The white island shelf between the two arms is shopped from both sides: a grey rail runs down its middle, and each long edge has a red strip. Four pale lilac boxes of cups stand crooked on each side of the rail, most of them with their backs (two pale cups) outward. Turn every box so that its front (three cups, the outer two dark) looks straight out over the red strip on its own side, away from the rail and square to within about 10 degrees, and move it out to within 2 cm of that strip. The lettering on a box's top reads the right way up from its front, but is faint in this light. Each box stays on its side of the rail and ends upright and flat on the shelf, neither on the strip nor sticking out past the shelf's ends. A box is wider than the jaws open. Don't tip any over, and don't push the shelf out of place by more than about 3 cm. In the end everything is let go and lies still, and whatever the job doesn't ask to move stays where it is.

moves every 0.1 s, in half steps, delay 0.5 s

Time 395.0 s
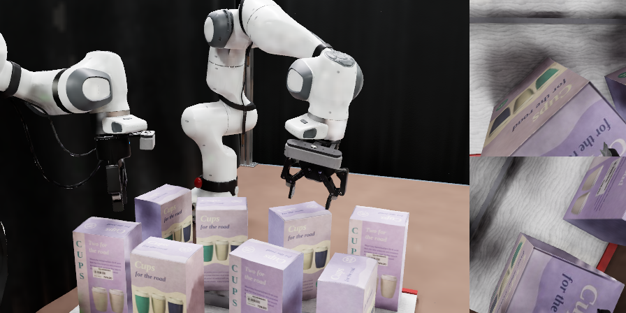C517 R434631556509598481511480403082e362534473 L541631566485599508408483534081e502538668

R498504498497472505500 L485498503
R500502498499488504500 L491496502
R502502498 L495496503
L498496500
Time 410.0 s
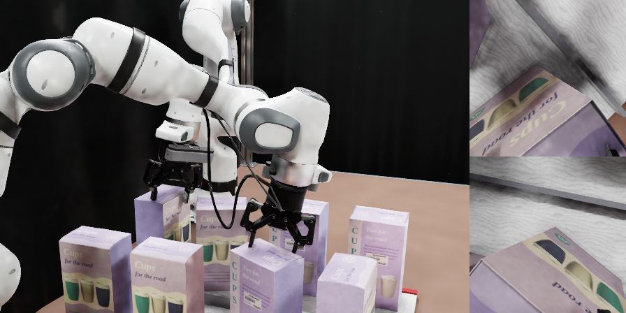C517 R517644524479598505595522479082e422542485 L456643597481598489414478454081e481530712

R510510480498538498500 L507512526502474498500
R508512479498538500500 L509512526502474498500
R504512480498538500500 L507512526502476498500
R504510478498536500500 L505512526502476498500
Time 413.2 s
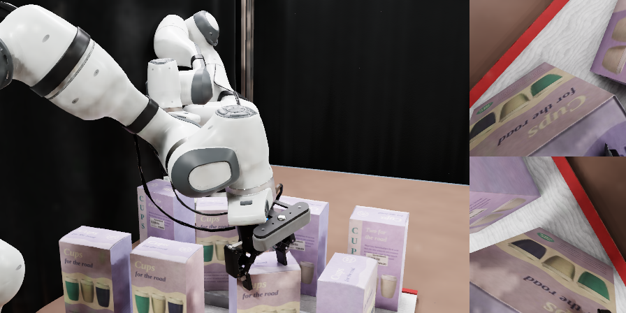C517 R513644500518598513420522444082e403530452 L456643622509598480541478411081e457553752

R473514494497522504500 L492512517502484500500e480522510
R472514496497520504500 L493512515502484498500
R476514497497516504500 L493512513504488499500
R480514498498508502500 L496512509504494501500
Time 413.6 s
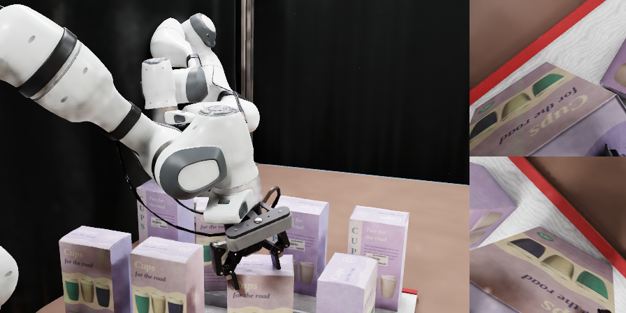C517 R509644498520597509409522464082e399529450 L454643624511598482554478419081e455556753

R484514499 L498510508
R486514499 L498512508
R486512497 L498512508
R486512497 L498512508
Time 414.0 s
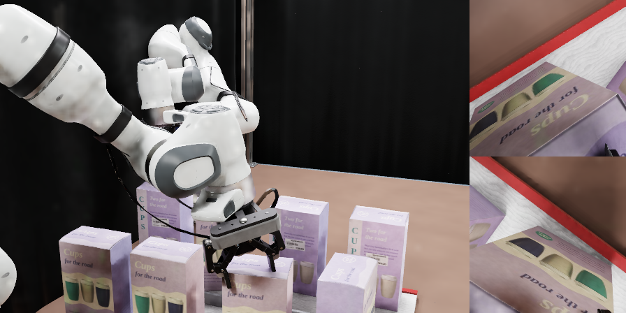C517 R507644498521598506405522479082e397529449 L453643626514598483562478425081e452559755

R486512497 L498512508
R486512497 L498512508
R486512499 L498512508
R486512497 L498512508
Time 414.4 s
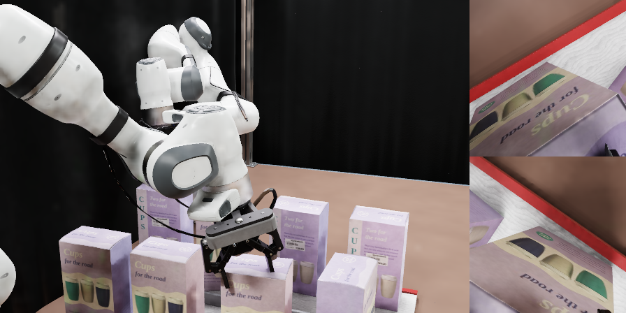C517 R506644498522597505405523480082e396529448 L453643626514598483563478426081e452559755

R486512497 L498512508
R486512497 L498512508
R486512497 L498512508
R486512497 L498512508
R482512498497508504500 L502482509502506500500
R476512499499518504500 L504452511502514500500
R474514499497520504500 L508426510500518500500
R480514500497510504500 L509454506500510498500
R486484497497496504500 L517484487504512499500
R489454496499484504500 L525494470508518500500
R491428494500482502500 L531482459510522502500
R499450494500490500500 L519486475506512501500
R516478499497480504500 L523492470506518501500e493466454
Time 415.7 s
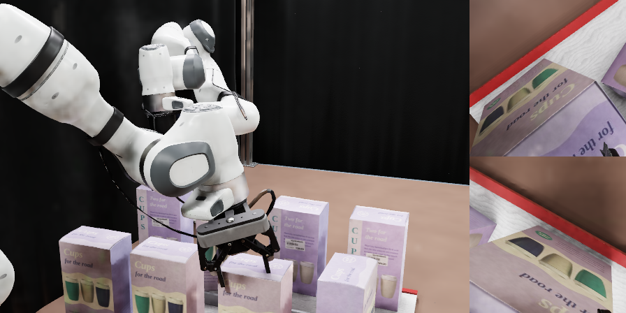C517 R504644498522597503403522490082e394529447 L453633627511598483556479419081e454560757

R538488506495466503500 L531498457510532500500e500452433
R554480507497464504500 L546496436513534505500
R548484506497464505500 L547498432515534507500
R548492506497462505500 L541500441511536506500
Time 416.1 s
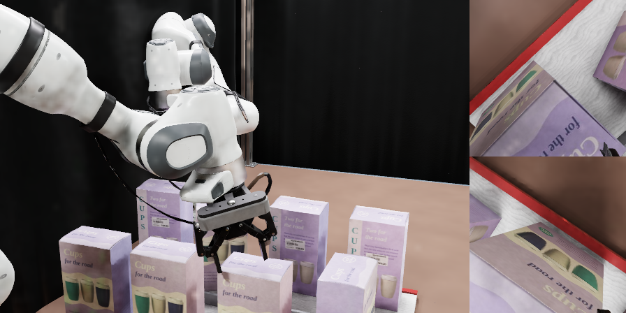C517 R503636497521598504404521482082e391529443 L456631623508599486545484412081e454554751

R552494507497462504500 L538500445509536504500
R550494506499462504500 L540502443509536506500
R548496506499462504500 L541504441511536508500
R550496506499462504500 L541504441510536510500
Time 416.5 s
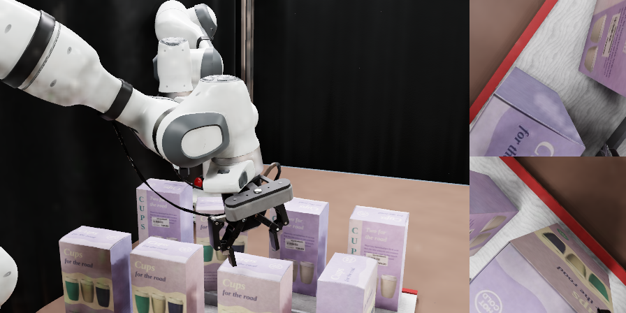C517 R509632497518598505409518462082e395529445 L462630614503600492527491404081e455544738

R551498509500462502500 L538502443509536508500
R550500506502462502500 L538500445508536510500
R550500504502462502500 L538502445508536510500
R550500504502462502500 L542502443508534512500
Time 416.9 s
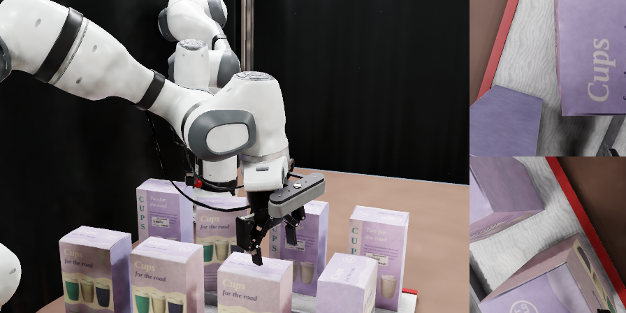C517 R519631498512599508426515435082e404530455 L471630601496600500496500400081e465533716

R550500506502462502500 L541500441506534511500
R547502508502462502500 L523496468498562512500
R550500506502462502500 L506496491489586512500
R550500506504462503500 L496496507485592513500
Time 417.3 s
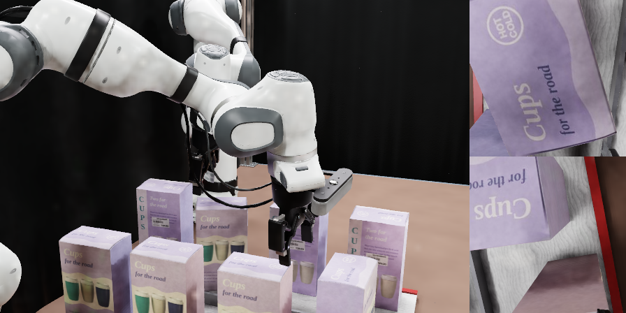C517 R529631499508599511448514416082e412533466 L479631589489599509469505405081e476530698

R550500506504464503500e557536510 L501498504485592513500
R550502504504464501500e559536502 L504502501485590513500
R550500504504462501500 L500502500485590513500
R529500506504478501500 L500502502491550506500
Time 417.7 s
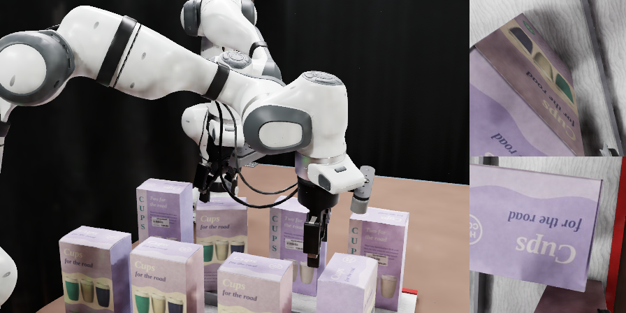C517 R539631500503599513474514404082e422538475 L485631579485598515433501426081e485531684

R527500506504482501500 L504500503492542507500
R526498503504476499500 L502500502490558508500
R532498503504478501500 L500500502490556508500
R520504502502488502500 L502500500495530505500
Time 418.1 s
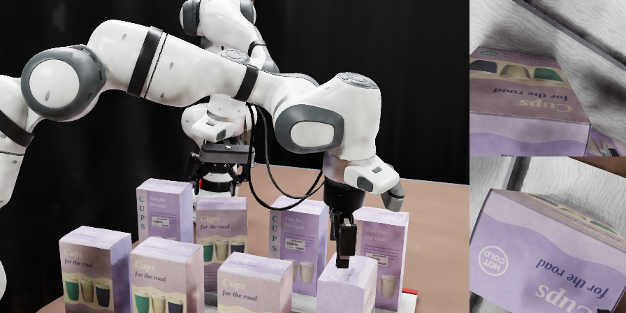C517 R549632501498599516502516401082e432545478 L485631580485598515402487488081e485530685

R514500503502490500500 L502500502495522503500
R514496503502488498500 L502500502495528503500
R518498500502488500500 L500500502495528503500
R516502501502488500500 L502500500495528503500
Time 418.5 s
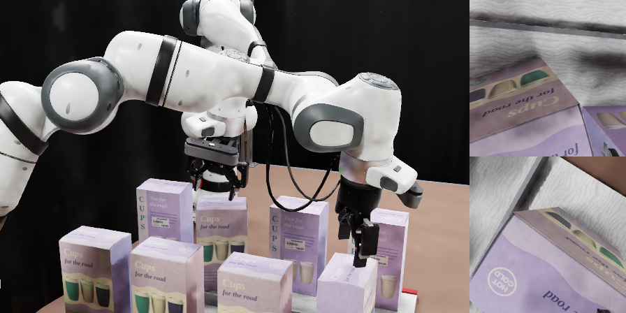C517 R555632502496598518519518403082e439551478 L485631580485598515406481530081e485530685

R516500503502490500500 L502500500495528503500
R514498501502490500500 L502500500495528503500
R512498500502492500500 L502500500496518501500
R508502500 L502500500498506500500
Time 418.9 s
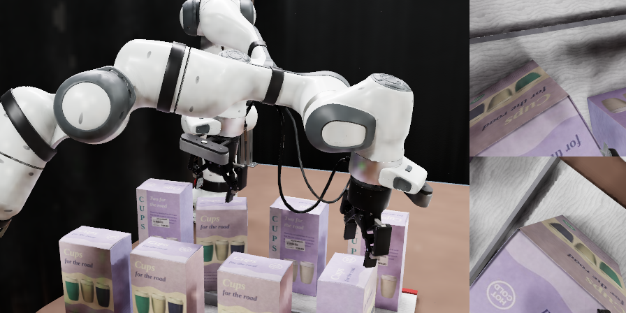C517 R558632502494598518527519406082e443555478 L485631580485598515416479549081e485530685

hold
hold
hold
hold
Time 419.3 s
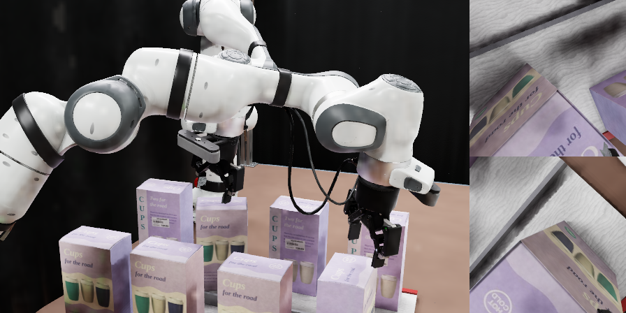C517 R560632502493598519534520408082e447558478 L485631580485598515427479565081e485530685

R500528500 L502530502
R500558500 L500560500
R502568500 L500568500
R502548500500504500500 L501546496500496500500
R498526500500508500500 L502526498498492500500
R494518499500512500500 L504516503498486500500
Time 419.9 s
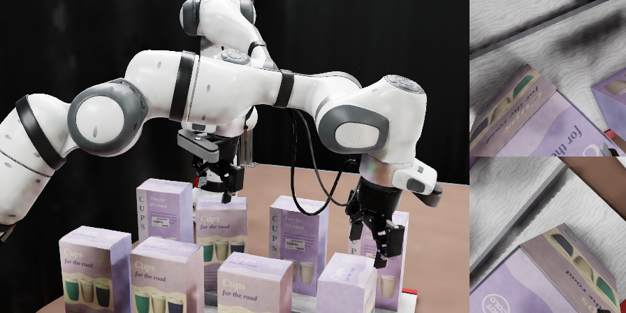C517 R561633502492598519535520409082e448559478 L485631580485598514429479567081e485530686

R494516499500514500500 L505514505500478500500
R495514497498518500500 L510512502500470500500
R493512494498522500500 L515512499500464500500
R496512489498524500500 L522510501498462500500
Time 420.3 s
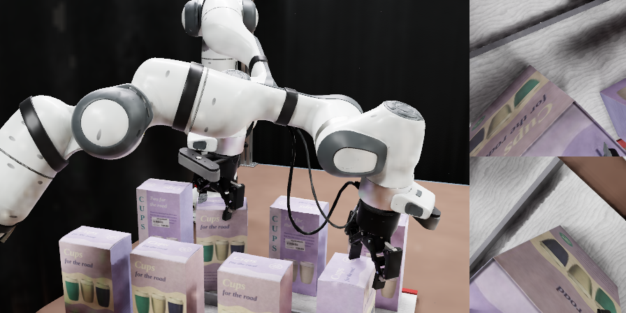C517 R561643503492598519534521408082e449561479 L485642580485598514428479566081e486531682

R495514483498526500500 L526512503500464500500
R496514481498524500500 L523512505500464500500
R494512478498524500500 L523512505502462498500
R492512480498524502500 L523512509500462498500
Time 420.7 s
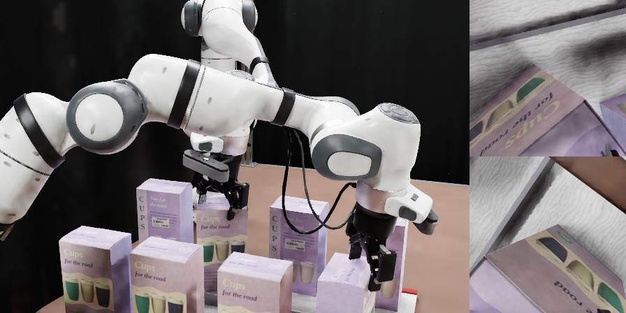C517 R560644502495598521523522405082e446558479 L486643581482598511417479551081e486531684

R492512478498524502500 L523512509500464500500
R492512480498524502500 L522512513500464500500
R490514481498524502500 L521512515502462498500
R490514481498524502500 L519512516502462498500
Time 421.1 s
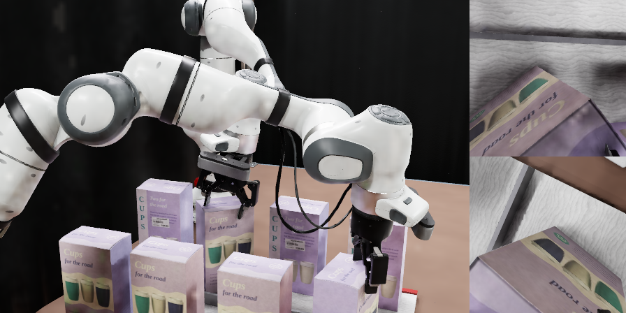C517 R560644500499598522505522403082e443555479 L491643580479598505406479526081e486530686

R488514481498524502500 L519512516502462500500
R488512481498524502500 L519512518502462500500
R485514483498524502500 L517512518502464500500
R485514483498524502500 L514512521500464498500
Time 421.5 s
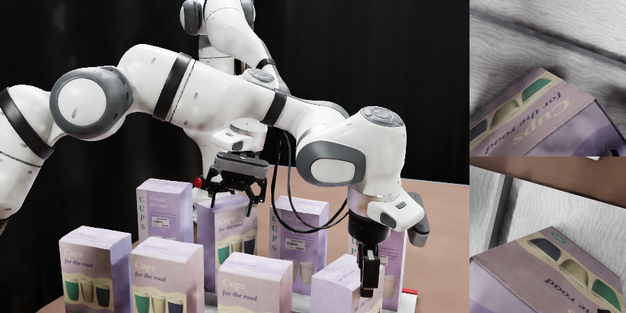C517 R560644497503598521488522403082e441553479 L495643581479598499402479499081e484530689

R485514483498524502500 L514512521500462498500
R485514483500524502500 L512512523502462498500
R483514484498522502500e488488491 L509514524504464501500
R483514484498524502500 L507514524502464500500
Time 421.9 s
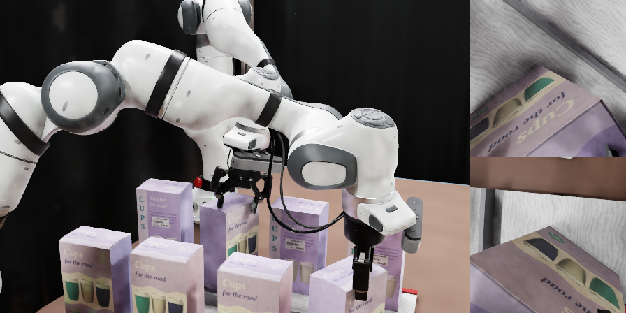C517 R559644494507598521470522407082e438550479 L499643583480598493407479471081e482529693

R483514484497524504500 L509514526502462500500
R483514484499524504500 L506514528502462498500
R483514484497524504500 L504514527502464500500
R481514486498524502500 L501514527502464500500
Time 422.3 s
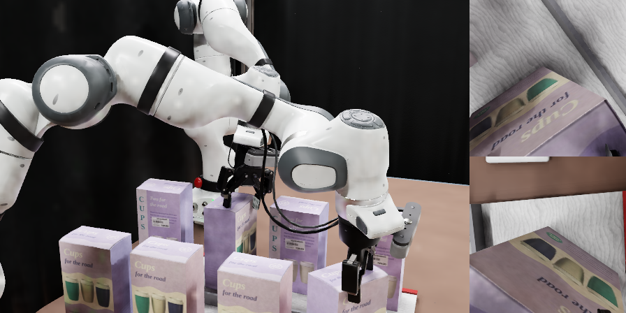C517 R558644492510598520456522413082e436548479 L501643585483598488417479449081e479529697

R479514485498522502500 L500514529502462500500
R479514485498524502500 L498512528504462499500
R478514487497524504500 L496512528504462499500
R478514489497524504500 L496514528504462501500
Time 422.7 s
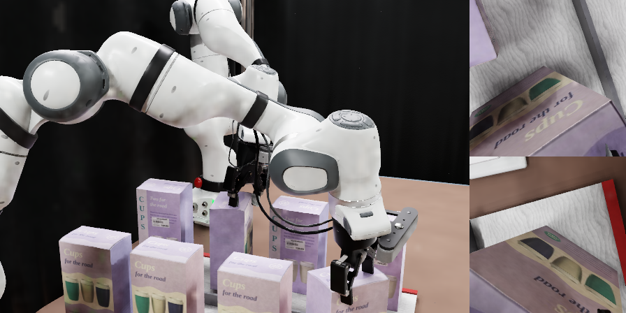C517 R556644489513598518440522423082e433545477 L503643589487598483437478426081e475530702

R478514489497524504500 L496514528502464500500
R478514489497524504500 L496514530502464500500
R478514489497524504500 L493514533504462501500
R478514489499524504500 L491514533504462501500
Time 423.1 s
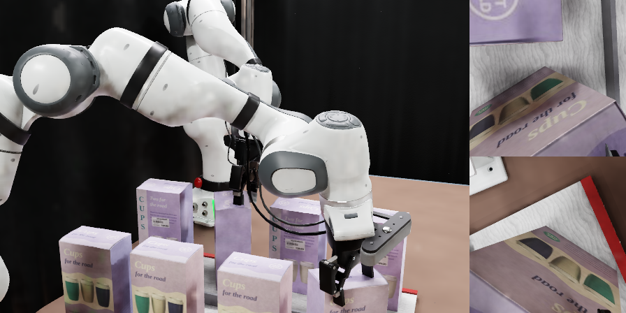C517 R554644487517597515427523435082e429543477 L504643593492598479461478411081e469531707

R478514489500524502500 L489514532504462501500
R475514491498522502500 L487514532504462501500
R475514493497524504500 L487514532504464501500
R475514495497524504500 L485514532504464501500e449526518
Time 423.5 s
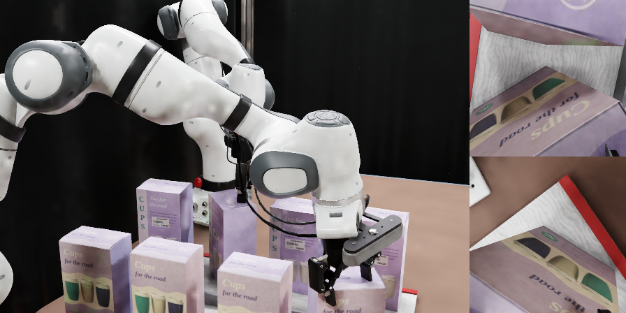C517 R552644486518598512418522447082e427542477 L504643596497597477483477404081e464532712

R477514495499524504500 L485514534504462501500e447528518
R477514495499524504500 L483514533506462501500
R475514495499524504500 L479514532506462501500
R480514496497514504500 L483514521504480503500
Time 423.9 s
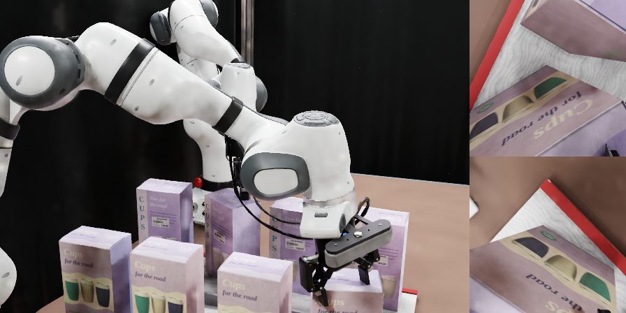C517 R549644484521597508409522464082e424540477 L503643601504597477515477404081e456536717

R484514499 L486514519504482501500
R488514500 L486514519504478503500
R488514500 L483514523506476501500
R488514500 L481514523504478503500
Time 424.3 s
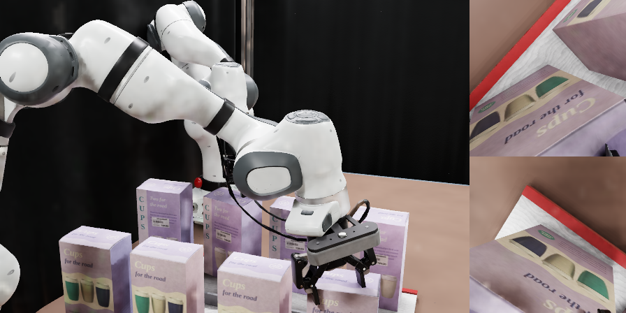C517 R546644483521598505404522481082e421539477 L501643606510597479541477412081e447541722

R488514500 L481514521504478503500
R488514500 L482514519504478503500e470524506
R488514500 L484514517504482503500e473520501
R488514500 L487514512504492503500
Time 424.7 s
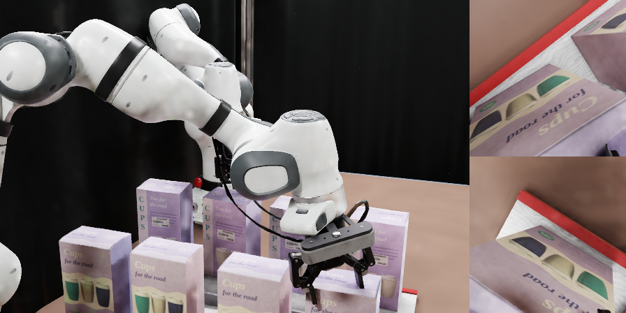C517 R546644483522597504404522485082e420538477 L499643608513597481555477420081e442545724

R488514500 L490514508
R488514500 L490512508
R488514500 L490512508
R488514500 L490514508
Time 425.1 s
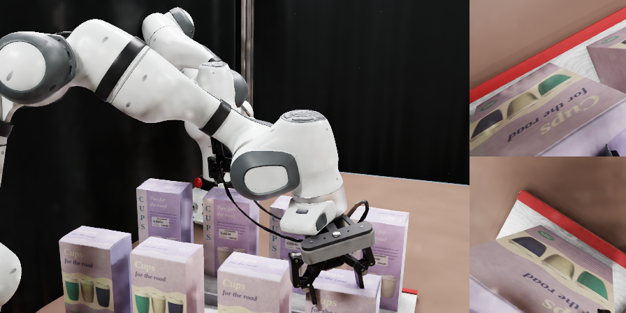C517 R546644483522597504404522485082e420538477 L497643610515597483566477428081e438548726

R488514500 L490514508
R488514500 L490512508
R488514500 L490512508
R488514500 L490514508
R488514500 L490512508
R488514500 L490512508
R488512500 L490514508
R488512500 L490512508
R489468496499488504500 L494468511505512503500
R489422492499476504500 L497422514505524503500
R469392492505490503500 L512394513499510506500
R448398493509510504500 L524406513494492507500
R431420500509516504500 L532422515496486509500
R434418501510516502500 L530414512496488509500
